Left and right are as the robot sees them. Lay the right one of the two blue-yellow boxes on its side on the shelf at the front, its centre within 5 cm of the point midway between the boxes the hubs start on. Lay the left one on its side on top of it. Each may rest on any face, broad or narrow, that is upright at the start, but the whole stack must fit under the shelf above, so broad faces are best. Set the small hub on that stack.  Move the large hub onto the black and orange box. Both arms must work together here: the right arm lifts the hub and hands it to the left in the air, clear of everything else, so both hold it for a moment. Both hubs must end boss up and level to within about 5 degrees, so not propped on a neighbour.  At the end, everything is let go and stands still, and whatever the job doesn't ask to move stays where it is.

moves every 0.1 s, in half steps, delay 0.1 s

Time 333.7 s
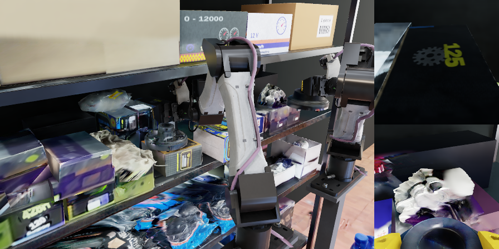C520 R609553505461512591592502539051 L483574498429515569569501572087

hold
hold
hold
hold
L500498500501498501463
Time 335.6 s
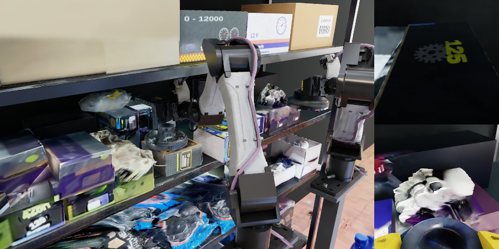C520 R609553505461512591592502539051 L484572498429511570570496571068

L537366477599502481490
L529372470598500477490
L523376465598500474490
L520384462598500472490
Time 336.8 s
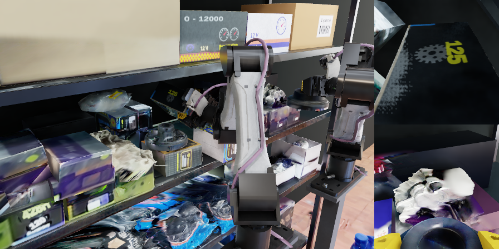C520 R609553505461512591592502539051 L502567487428490568547421539068

L572382422588516437490
L575400422579516439490
L580432422563520441490
L579456423552520442490
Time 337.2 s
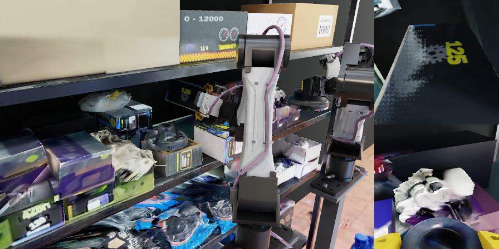C520 R609553505461512591592502539051 L515560476430491571527405514068

L575470425545518444490
L572474425543516442490
L568474432551518443490
L566474438556518446490
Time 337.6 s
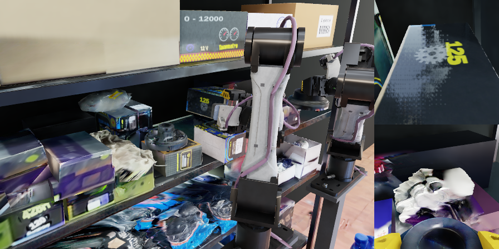C520 R609553505461512591592502539051 L529564465439499579508400505068

L543508461538512464490
L523534480520506480490
L504532493509500490490
L495516493505498494490
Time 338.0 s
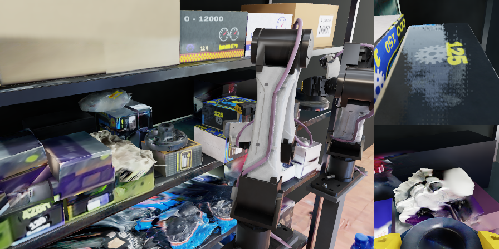C520 R609553505461512591592502539051 L538573459446502584500400503068

L494502492504498496490
L494514492500498497490
L494514492
L495512493
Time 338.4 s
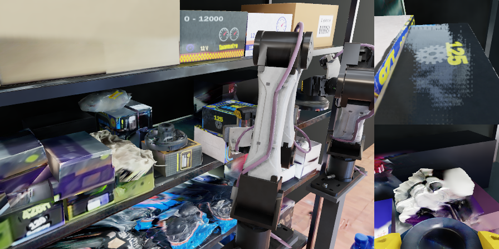C520 R609553505461512591592502539051 L538575459446502584500400503068

L495512493
L495510493
L494510492
L494510492
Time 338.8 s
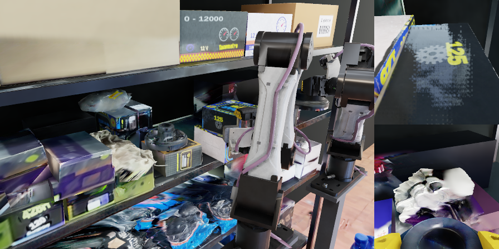C520 R609553505461512591592502539051 L538575459446502584500400502068

L495510493
L495510493
L494510495
L494508495
L496508496
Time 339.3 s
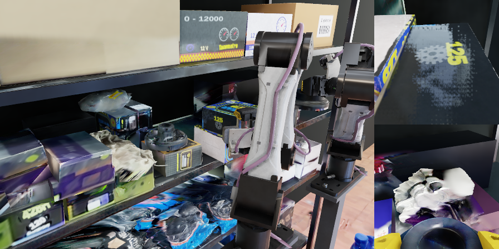C520 R609553505461512591592502539051 L538575459446502584499400502068

L496508496
L496508496
L496508496
L496508496
L496508496
L497508497
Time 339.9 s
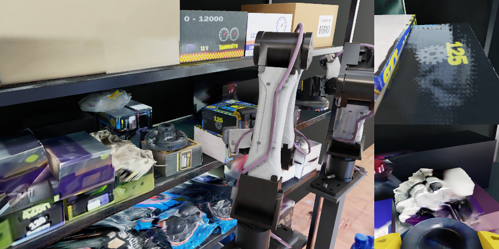C520 R609553505461512591592502539051 L538575458446502584498400501068

L497506497
L497506497
L497506497
L497506497
L497506497
L497506497
L497504497
L497504497
L497504497
L499504499
L499504499
L499504499497498503527
L499504499497498503527
L499500501499498501520
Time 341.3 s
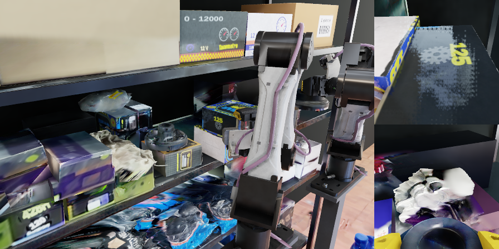C520 R609553505461512591592502539051 L537578457444505583500400506094

L506484511507504498500
L508482512508506497500
L509482514508506497500
L509482514508506497500
L509482511508506497500
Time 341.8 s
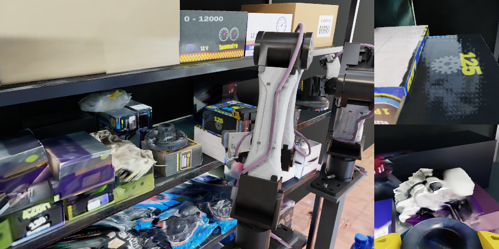C520 R609553505461512591592502539051 L536578457443506582500400507094

L522490520504502498500
L537496528500500500500
L552498541499502501500
L561502543
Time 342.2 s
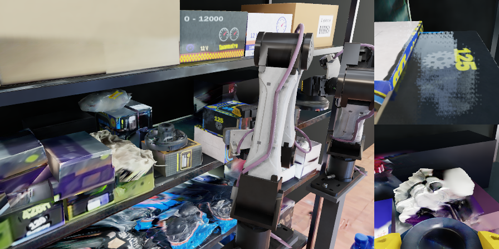C520 R609553505461512591592502539051 L538577460442504582499400504094

L545502546496510502500
L527500548499514501500
L498502547497512500500
L482502556499510499500
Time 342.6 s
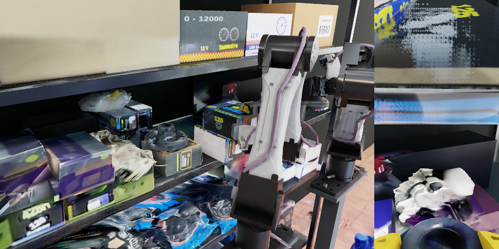C520 R609553505461512591592502539051 L544576466444504583500400505094

L471500554501504499500
L464498546501498499500
L480498528
L494498513
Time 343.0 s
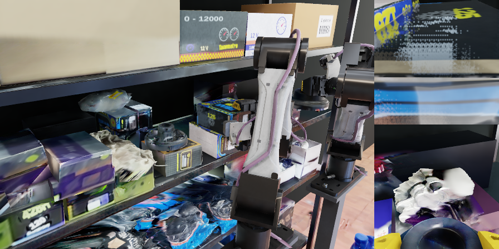C520 R609553505461512591592502539051 L538576474443504582498400504094

L508502473499498499500
L516504437497492497500
L521504407485494511500
L528494394474498523500
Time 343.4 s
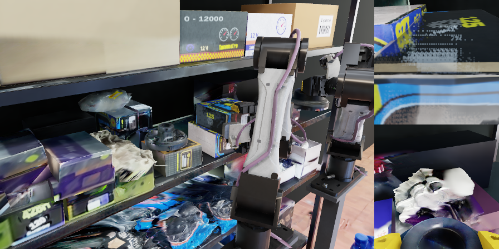C520 R609553505461512591592502539051 L540578467442507581500400508094

L507490399450514550500
L486494407432528573500
L452498422420536590500
L436508440414542597500
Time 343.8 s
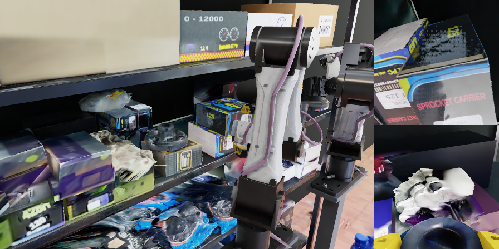C520 R609553505461512591592502539051 L540575453446511583522406527094

L422514455414546600500
L424520462412554601500
L426520469419558600500
L430516473424560598500
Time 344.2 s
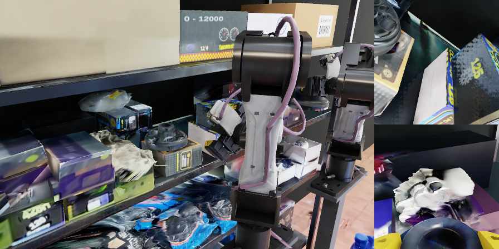C520 R609553505461512591592502539051 L521572444449518584561439550094

L433508476437554589500
L438500480449548581500
L439498478464530559500
L439496475475514540500
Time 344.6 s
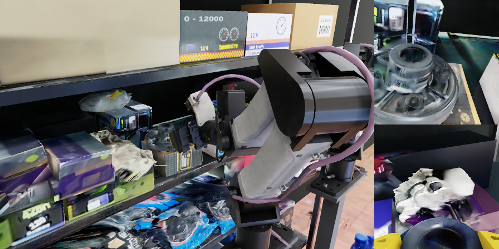C520 R609553505461512591592502539051 L502570438449522583582484555094

L471494488487512523500
L499490501498512514500
L516486509502514510500
L518486510505512507500
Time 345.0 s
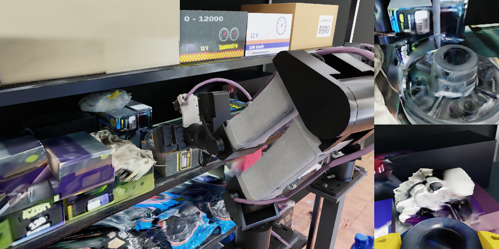C520 R609553505461512591592502539051 L494572434447525581583500555094

L516484509504510504500
L515484508506510502500
L512486508506508502500
L507490504504504501500
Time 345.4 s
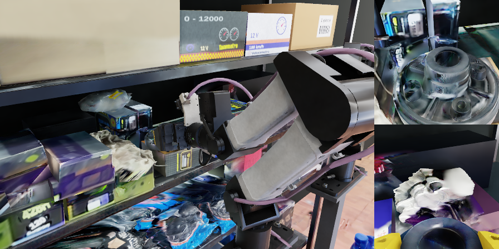C520 R609553505461512591592502539051 L495571435449524583585501552094

L504494504
L501496501
L500496500
L497496500
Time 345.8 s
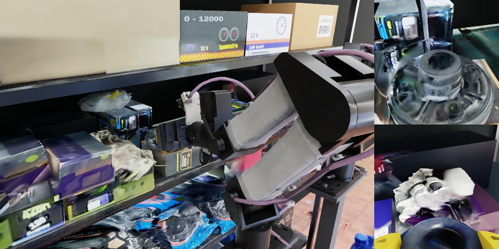C520 R609553505461512591592502539051 L496570436451523584586501550094

hold
hold
hold
hold
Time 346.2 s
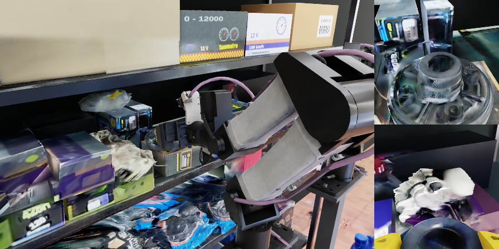C520 R609553505461512591592502539051 L496570436451522584586500550094

hold
L490480520513502506482
L481460539528502514482
L472476553522502511490
L468492557513502506500
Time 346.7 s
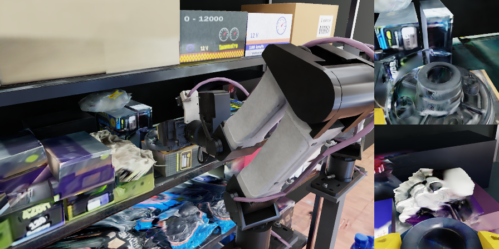C520 R609553505461512591592502539051 L494572440451520585586500550077

L464482559512502505500
L460468563515500508500
L465482554509500505500
L470500543501500501500
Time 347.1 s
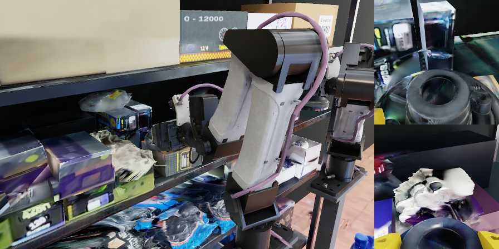C520 R609553505461512591592502539051 L490574447451519585586500550077

L480500525
L487494515
L492490509
L493490507
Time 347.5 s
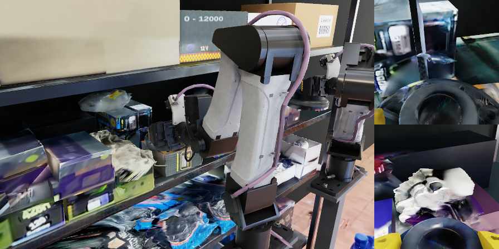C520 R609553505461512591592502539051 L488575451450520585586500551077

L493492507
L493492507
L493494505
L496498502
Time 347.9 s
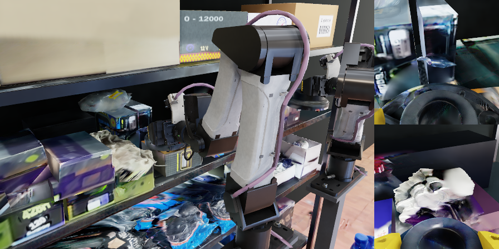C520 R609553505461512591592502539051 L487574452450519585586500551077

hold
hold
hold
hold
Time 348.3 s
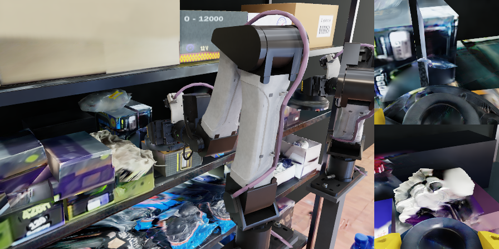C520 R609553505461512591592502539051 L487574452451519585586500550077

hold
L500500500500500500460
L500500500500500500460
L500500500500500500472
L501500501500500500483
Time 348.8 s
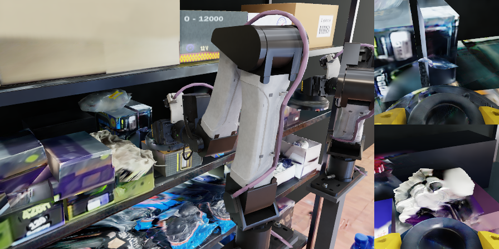C520 R609553505461512591592502539051 L487574452450519585586500550048

L501500501500500500483
L501500501500500500483
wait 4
L495458506515498508490
L492414512529498515490
L489408488530478511490
L487404464529456507490
L525408448523446504490
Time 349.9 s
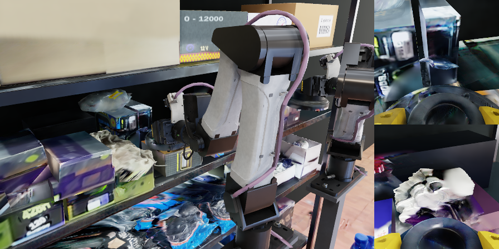C520 R609553505461512591592502539051 L487572451446518582584501555048

L561420437517444502490
L587414460514458499490
L588410479510468495490
L571392510514474494490
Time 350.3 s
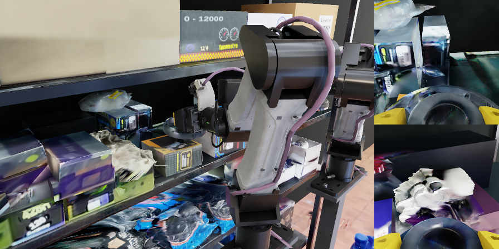C520 R609553505461512591592502539051 L505563448437516576577501563048

L564366533524478494490
L562376547526480491490
L564406557521482492490
L574442571512486492490
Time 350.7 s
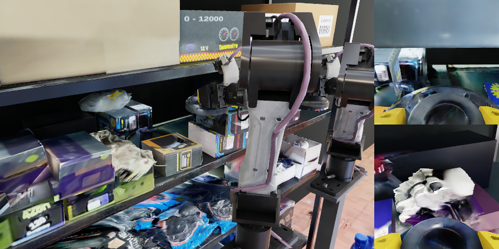C520 R609553505461512591592502539051 L517548457436513575576497565048

L581462580508488494490
L585464591511496494490
L585460600515502492490
L552478571514500494490
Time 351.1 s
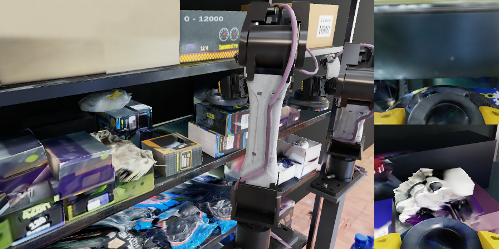C520 R609553505461512591592502539051 L535548476438517577578499563048

L524498545511496497490
L502508513506494500490
L497506503504494498490
L496496499505496497490
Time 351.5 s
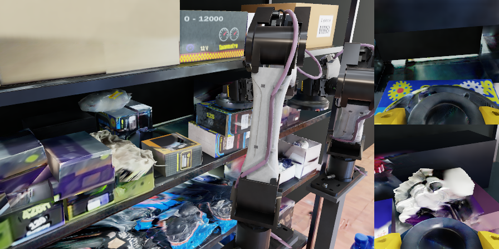C520 R609553505461512591592502539051 L540553481439519577579502562048

L496504496503496500490
L496502496
L496502496
L494500495
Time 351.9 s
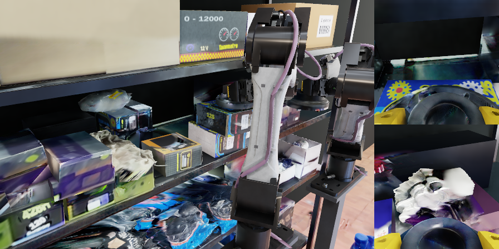C520 R609553505461512591592502539051 L540554482439519577579502562048

L494500495
L494500495
L495500493
L495500493
L495500493
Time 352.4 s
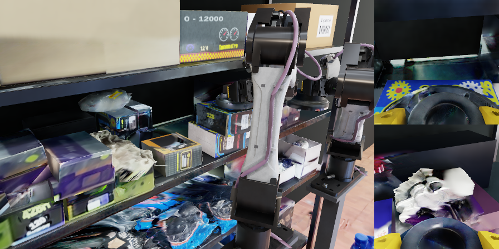C520 R609553505461512591592502539051 L540554482439519577578501562048

L494500495
L496500496
L496500496
L496500496
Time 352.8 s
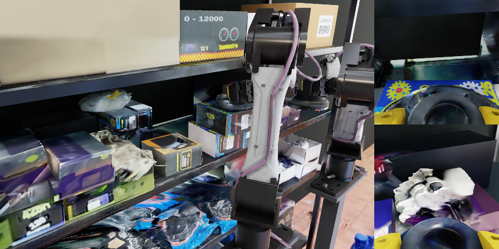C520 R609553505461512591592502539051 L540554482439518577578501562048

L496500496
L497500497
hold
hold
hold
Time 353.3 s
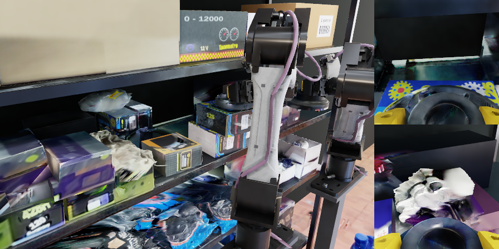C520 R609553505461512591592502539051 L539554481438518576578501563048

hold
hold
L500500500497500500540
L500500500497500500540
L503500500497502500535
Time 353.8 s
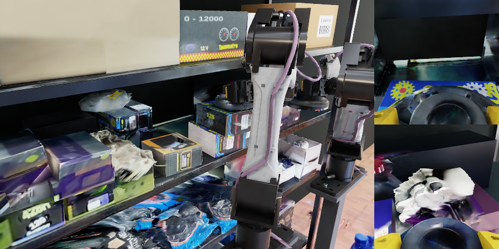C520 R609553505461512591592502539051 L539553481436517575577501564086

L504502501499504499509
L506500502
L504500504
L504500504
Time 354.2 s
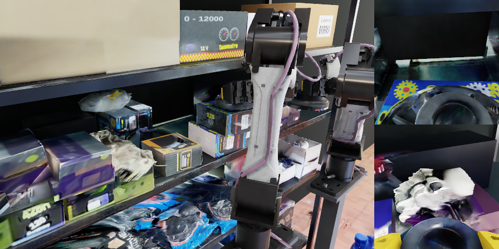C520 R609553505461512591592502539051 L539554481436518575576502564094

L504498504
L513502474499498499500
L521504444499490501500
R468522466486482506490 L551498425499508499500
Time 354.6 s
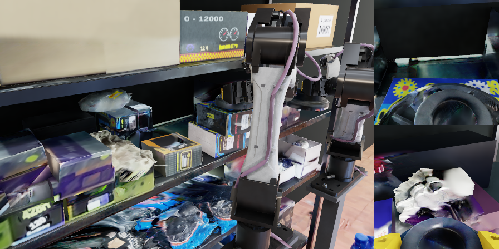C520 R609553505461512591592502539051 L539554480437518575577501564094

R435544432474464511490 L576496418497528500500
R403546392468450515490 L566510398489560503500
R385542368467440516490 L551522382481586507500
R381526354470440516490 L523542368473600506500
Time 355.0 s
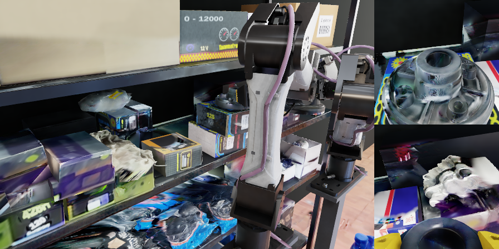C520 R600556496449517584586505551051 L550553464453521586588501548094

R379512350474438517490 L515548369473606503500
R385494352481440515490 L509546385477600501500
R390492356484440515490 L510550396477594501500
R396490373485438514490 L519542412483586501500
